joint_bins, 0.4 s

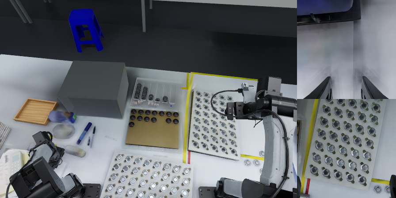R joints -12 78 97 -83 -6 -11, 279 -374 305, 45 2 -89, 2 -100 -1, 98. L joints 40 72 28 -33 -11 -37, 140 493 18, 5 28 -96, 98 -21 -2, 34. Camera -102 -20 943, 57 3 -82, 3 -100 -2

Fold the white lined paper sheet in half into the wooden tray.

128 128 128 128 128 128 255 129 127 127 125 125 126 86
